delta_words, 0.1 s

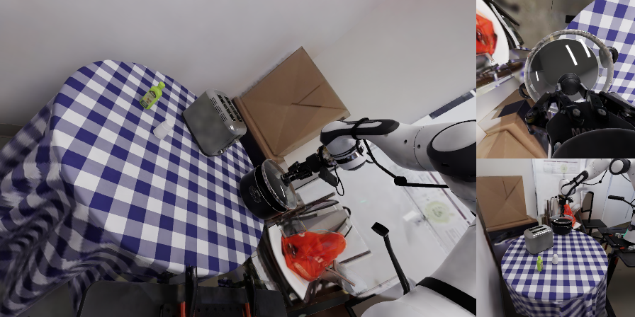R 651 318 666, -1 100 0, -96 -1 -29, 47. Camera 512, 48 45 76, 69 -73 0

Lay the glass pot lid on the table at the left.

R right 3 up 6 away 2 tipright 1 close 41
